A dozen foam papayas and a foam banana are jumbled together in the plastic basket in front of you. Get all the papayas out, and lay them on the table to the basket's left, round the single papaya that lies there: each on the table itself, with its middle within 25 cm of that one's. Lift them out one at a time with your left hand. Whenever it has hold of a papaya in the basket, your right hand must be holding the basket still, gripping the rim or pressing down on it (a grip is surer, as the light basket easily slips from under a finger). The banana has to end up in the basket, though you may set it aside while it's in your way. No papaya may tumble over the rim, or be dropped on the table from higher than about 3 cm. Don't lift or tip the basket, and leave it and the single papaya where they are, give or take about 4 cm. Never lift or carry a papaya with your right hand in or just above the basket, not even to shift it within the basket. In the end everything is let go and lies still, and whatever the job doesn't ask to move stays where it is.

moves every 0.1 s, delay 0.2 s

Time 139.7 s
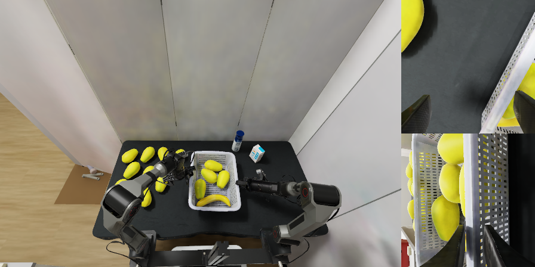C550 R552723352422551536555584499014 L483714355505600508591492541077

L538496512498492500500
L537496511499492499500
L537496511499492499500
L538496511499491499500
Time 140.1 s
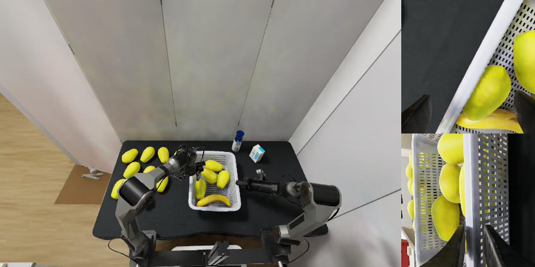C550 R552723352422551536555584499014 L494714359506600508587491548077

L537496511499491499500
L534496509499491498500
L530496508499492498500
L525496506499493498500
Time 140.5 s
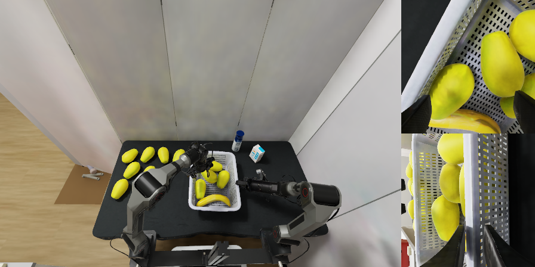C550 R552723352422551536555584499014 L506714364507599509582489556077

L521495504500494499500
L517495503500495499500
L512495501500497500500
L509496501499497500500
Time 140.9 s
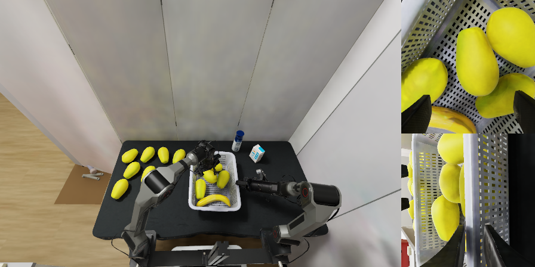C550 R552723352422551536555584499014 L514714367510599509578487561077

L507496501
L507496501500498500500
L508495500500498499500
L509495499
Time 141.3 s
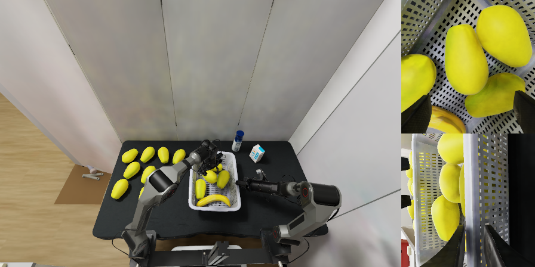C550 R552723352422551536555584499014 L517715369510599510576486563077

L508495500500498499500
L505495499
L502495498
L500495497
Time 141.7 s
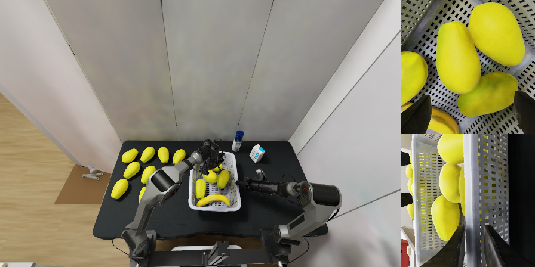C550 R552723352422551536555584499014 L520715370511599511575484564077

L500495497
L500495497
L500495497
L500496497
L500497498
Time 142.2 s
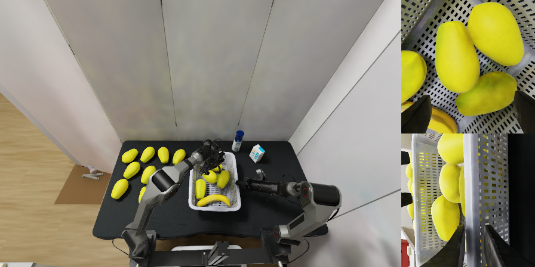C550 R552723352422551536555584499014 L520714369511599510575485565077

L500498499
L500498500
L500498501
L500498501
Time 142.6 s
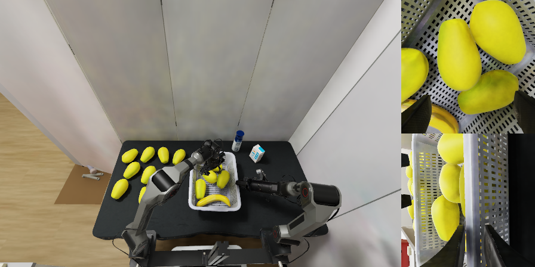C550 R552723352422551536555584499014 L520714369511599510575485565077

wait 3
L500510500498500503500
L499521499497499505500
L499535498495499508500
L499547497494499510500
L498547498494500510500
L497545499496500508500
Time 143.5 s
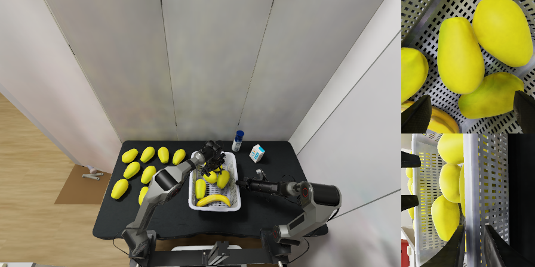C550 R552723352422551536555584499014 L520723368505600504575494566077

L496543500497500506500
L497536501499500504500
L498531501499500503500
L498521502
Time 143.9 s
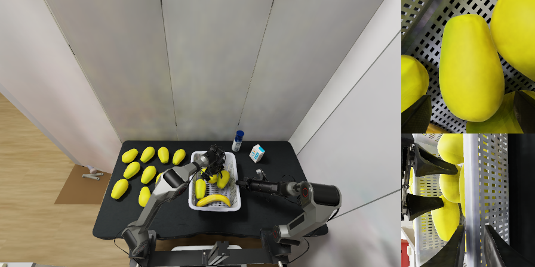C550 R552723352422551536555584499014 L520735367499600500575501567077

L498514502
L498509502501501501467
L498508502501501501467
L498508502501501501480
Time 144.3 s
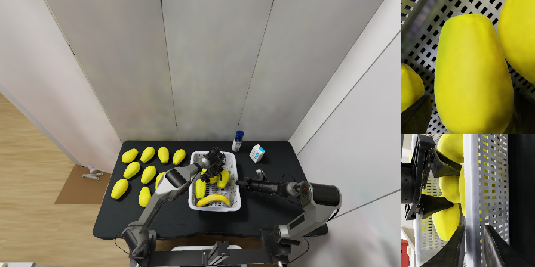C550 R552723352422551536555584499014 L519737367498600499574502567066

L498508502501501501480
L498507501501500501480
L499499501
L499491501501500499490
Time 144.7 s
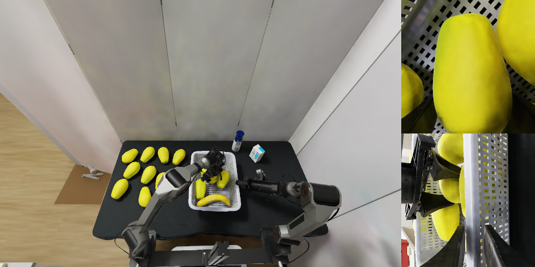C550 R552723352422551536555584499014 L519737367498600500575502566066

L499475501502500498490
L498459500503500497490
L488443501505500496490
L478434501506500495490
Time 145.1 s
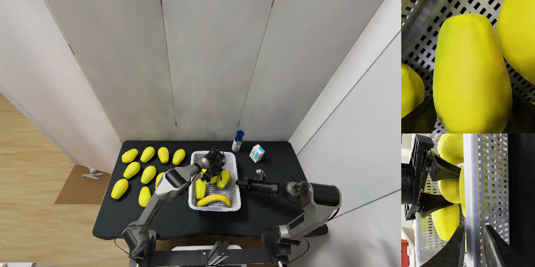C550 R552723352422551536555584499014 L520734367499600501575500566066

L464441502505500496490
L456450502504500497490
L460464502503500498490
L470473501503500498490
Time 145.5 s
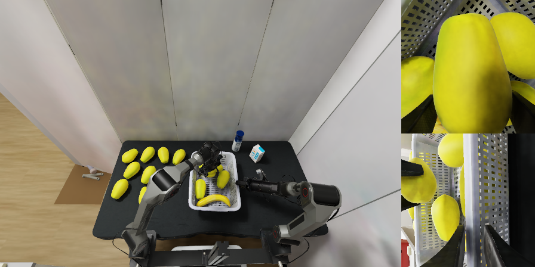C550 R552723352422551536555584499014 L511716368505600508574491566066

L484482499
L494487499
L499491500
L499492500
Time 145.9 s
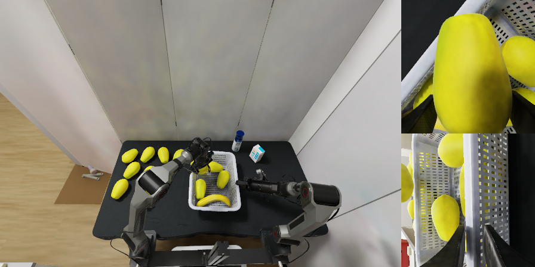C550 R552723352422551536555584499014 L504711368505599510574490567066

L499492500
L499491500
L500492500
L500495500
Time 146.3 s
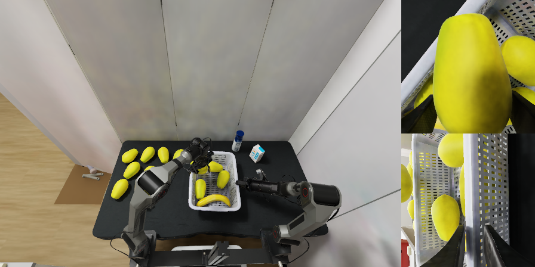C550 R552723352422551536555584499014 L504710368505599510574489566066

L500497500
hold
hold
hold
hold
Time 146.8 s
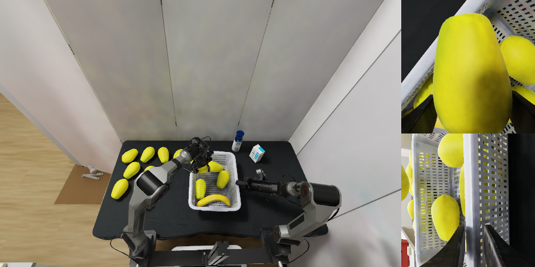C550 R552723352422551536555584499014 L504709369506599511574488566066

hold
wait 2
L490501495499503502490
L480501491499506503490
L468502485498510504490
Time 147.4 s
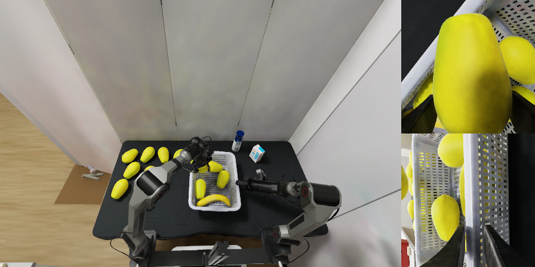C550 R552723352422551536555584499014 L504708368506599511575488565066

L461503483498512505490
L462504483498512505490
L463504484498512505490
L462504484499512504490
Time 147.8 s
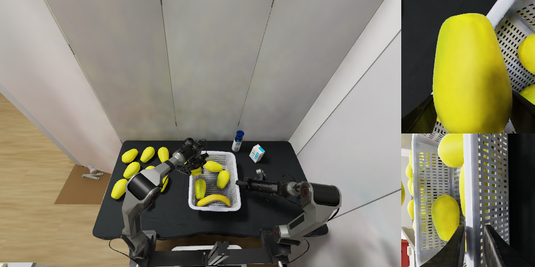C550 R552723352422551536555584499014 L492708362502600507582494557066

L463504485499512504490
L462504486500511503490
L461503486500511503490
L463503486500510503490
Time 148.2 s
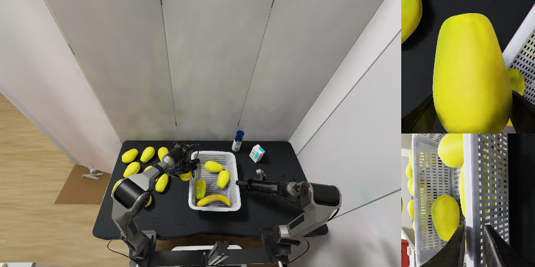C550 R552723352422551536555584499014 L478708355499600504589499545066

L463504486501510503490
L461505486501509503490
L463505486501509502490
L462506486501510502490
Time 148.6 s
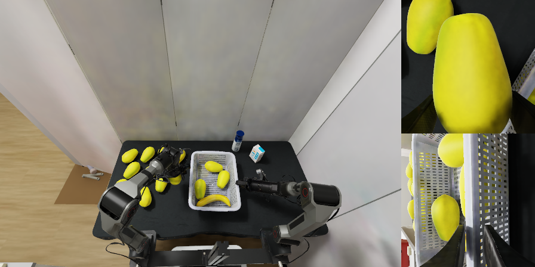C550 R552723352422551536555584499014 L466708349497600504593501536066

L461507486501511502490
L463508486501511502490
L463510486500511502490
L462512486500512503490
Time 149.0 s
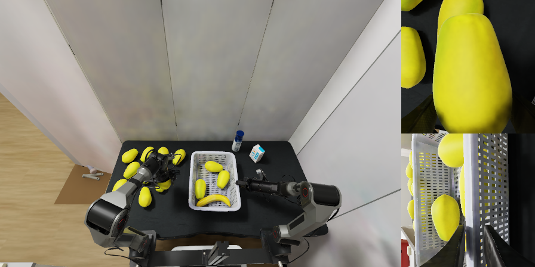C550 R552723352422551536555584499014 L453709343496600504597503526066

L463513486500512503490
L463514486500513502490
L463515486500513502490
L464515487499513502490
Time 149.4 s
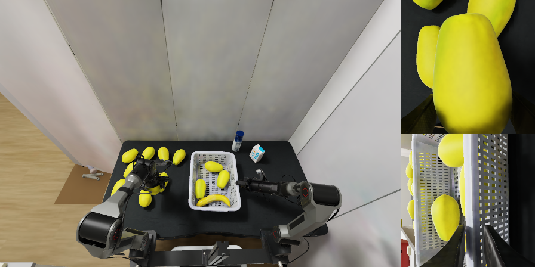C550 R552723352422551536555584499014 L442711338495600503599505515066

L465515486499511502490
L463516486499510502490
L465515486499509501490
L464515486498509501490
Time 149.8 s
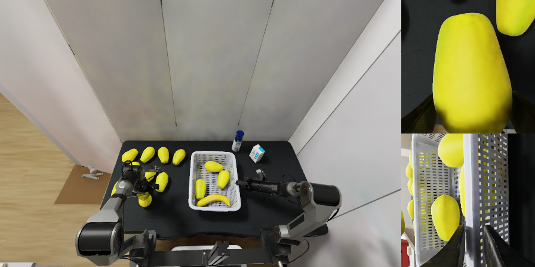C550 R552723352422551536555584499014 L430715333494600502600506504066

L464515485497509501490
L465515485497508501490
L465519485497507500490
L465523484496507499490
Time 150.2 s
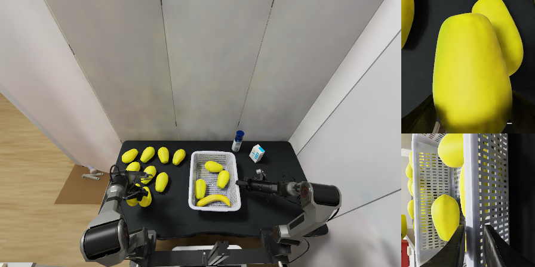C550 R552723352422551536555584499014 L416719327493600500600507495066

L467523485496507499490
L475527488496506499490
L482528491497505499490
L488528494498503499490
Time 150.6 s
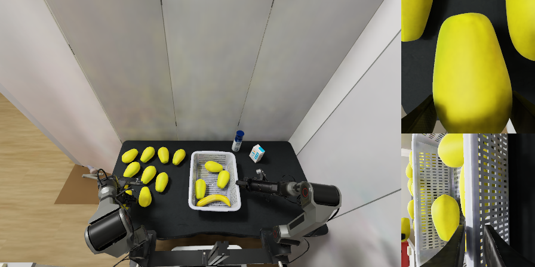C550 R552723352422551536555584499014 L407724322494600497599506489066

L491525495499503499490
L493521495
L494518495
L497516496
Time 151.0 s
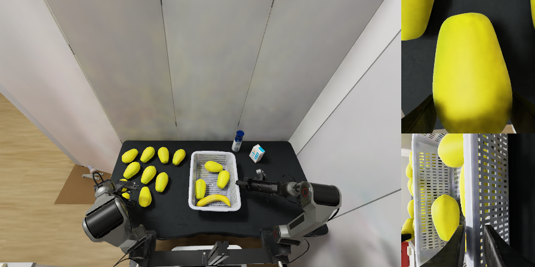C550 R552723352422551536555584499014 L403731321494600496599505486066

L499516497
L501515497
L501515497
L501514497
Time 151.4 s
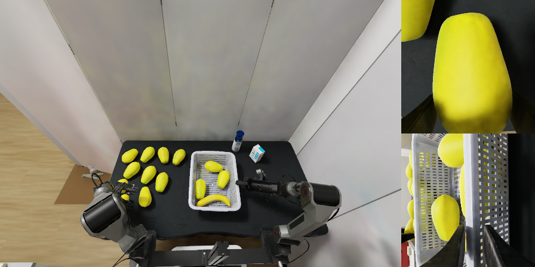C550 R552723352422551536555584499014 L402734321494600497599505486066

L502511496
L502509496
L502507496
L502507496
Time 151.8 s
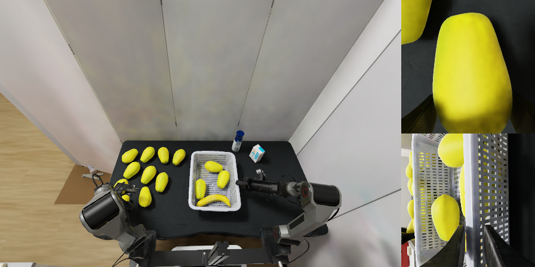C550 R552723352422551536555584499014 L402736321494600497599505485066

L502506496
L502506496
L502505497
L501503499
